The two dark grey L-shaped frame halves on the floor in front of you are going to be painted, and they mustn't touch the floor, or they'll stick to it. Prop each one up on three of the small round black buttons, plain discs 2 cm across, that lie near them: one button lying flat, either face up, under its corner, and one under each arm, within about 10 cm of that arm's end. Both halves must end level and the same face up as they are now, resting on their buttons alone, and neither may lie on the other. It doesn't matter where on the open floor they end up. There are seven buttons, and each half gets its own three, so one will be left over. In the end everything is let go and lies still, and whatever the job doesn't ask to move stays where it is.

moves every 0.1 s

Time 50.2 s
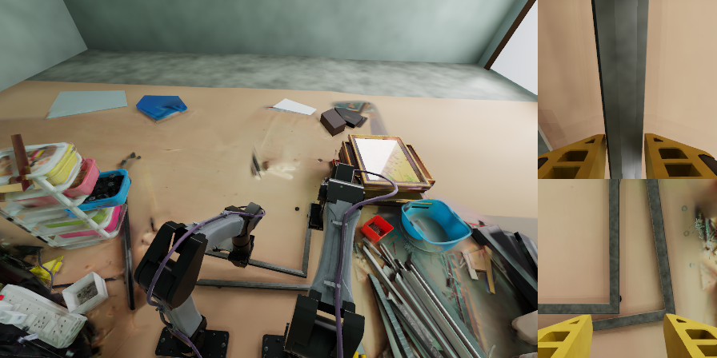C546 R547645339506595532598501479042 L481694335499600497521503598020

L505496506503497497490
L505496505503497497490
L505496505503497497490
L504496505503497498490
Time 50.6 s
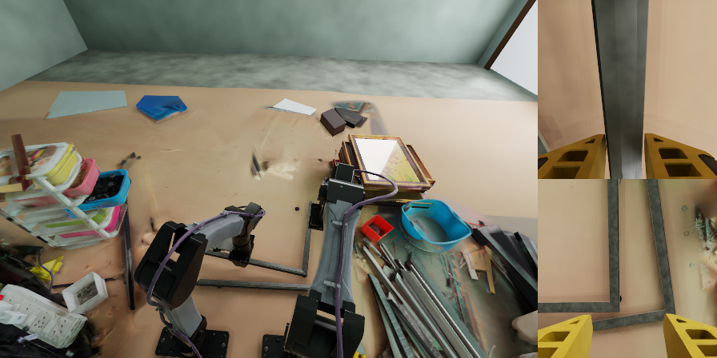C546 R547645339506595532598501479042 L481694336499600498519502598020

L503496504503498498490
L503497503502499498490
L502497502
L501498501
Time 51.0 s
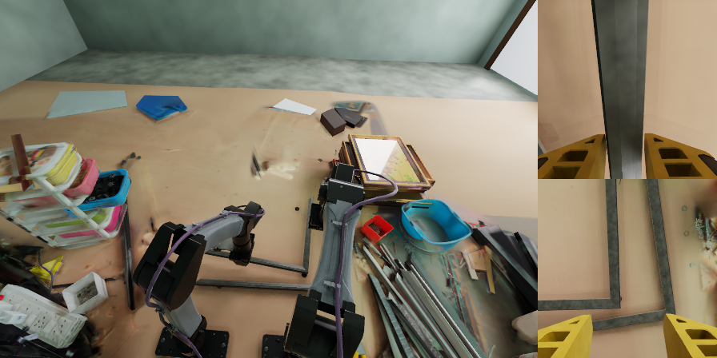C546 R547645339506595532598501479042 L482694337500600500518500598020

hold
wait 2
L501504500
L501508500501501499490
L501513500
